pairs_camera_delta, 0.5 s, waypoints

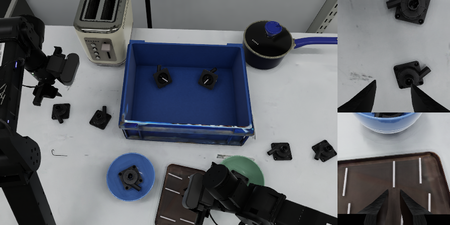R 49 218 719, -59 15 79, 34 -85 42, 15. L -308 -68 765, 8 38 92, -20 91 -36, 39. Camera 776, 0 -44 -90

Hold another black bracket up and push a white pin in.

R: grip=-1 | L: position x=-42 y=+25 z=+26 rotation rx=-2.6 ry=+0.3 rz=+12.3 grip=-1
